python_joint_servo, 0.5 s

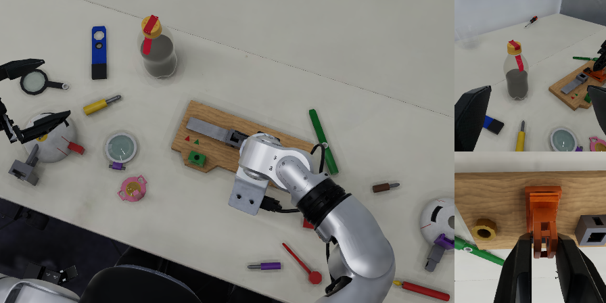R joints -76 -33 69 14 -36 -27 71, 324 -37 47, 27 1 -96, 5 100 2, 15. L joints -2 59 41 -1 -39 33 -71, 278 272 198, 72 -66 -21, -68 -74 1, 82. Camera 84 -55 941, 24 8 -97, 31 -95 0
right.servo_j([-1.321, -0.573, 1.202, 0.236, -0.621, -0.474, 1.246])
right.gripper.move(0.015)
left.servo_j([-0.031, 1.026, 0.723, -0.022, -0.673, 0.567, -1.232])
left.gripper.move(0.082)

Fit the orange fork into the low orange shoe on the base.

right.servo_j([-1.371, -0.529, 1.214, 0.391, -0.622, -0.566, 1.196])
right.gripper.move(0.000)
